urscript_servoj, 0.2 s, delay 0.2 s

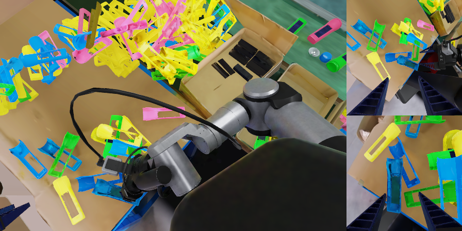R joints -60 -26 68 -117 -38 71 -36, 281 126 144, 26 53 -81, 72 -66 -20, 67. L joints 104 106 97 -99 149 63 124, 328 334 320, 23 -59 -77, -41 -78 48, 58. Camera 153 28 878, 29 -18 -94, -53 -85 0
servoj([-1.0532, -0.4504, 1.1916, -2.0374, -0.6642, 1.2402, -0.6280]) # right
rq_move(91) # right
servoj([1.8194, 1.8442, 1.6969, -1.7353, 2.6072, 1.0921, 2.1584]) # left
rq_move(112) # left

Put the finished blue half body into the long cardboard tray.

servoj([-1.1090, -0.3390, 1.2989, -1.9623, -0.5691, 1.2482, -0.6921]) # right
rq_move(87) # right
servoj([1.8225, 1.8424, 1.6957, -1.7365, 2.6081, 1.0943, 2.1592]) # left
rq_move(111) # left
